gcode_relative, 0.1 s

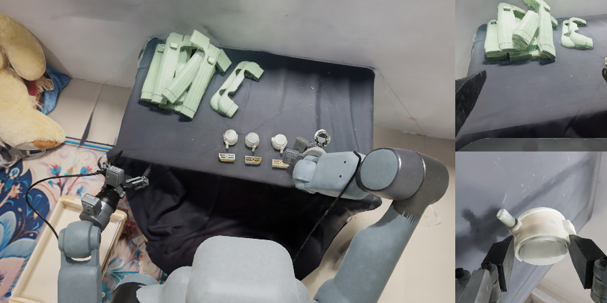R 595 -264 64, 73 -29 -61, 61 -11 78, 48. L 421 328 161, 94 -26 -24, -27 -96 -1, 101. Camera -5 26 1168, 42 3 -91, 10 -100 2

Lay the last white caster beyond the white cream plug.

T1 G91 G1 X-0.3 Y3.7 Z0.2 A-2.0 B2.4 C3.0 S34.1
